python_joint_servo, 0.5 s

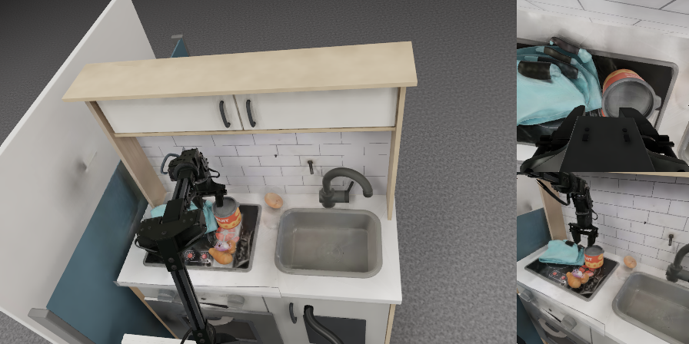R joints 12 22 -3 3 72 4, 362 85 89, -1 1 -100, 11 -99 -1, 36. Camera -210 -242 855, 64 21 -74, 11 -98 -18
arm.servo_j([0.216, 0.386, -0.045, 0.044, 1.252, 0.077])
arm.gripper.move(0.036)

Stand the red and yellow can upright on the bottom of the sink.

arm.servo_j([0.220, 0.395, -0.038, 0.038, 1.234, 0.062])
arm.gripper.move(0.035)
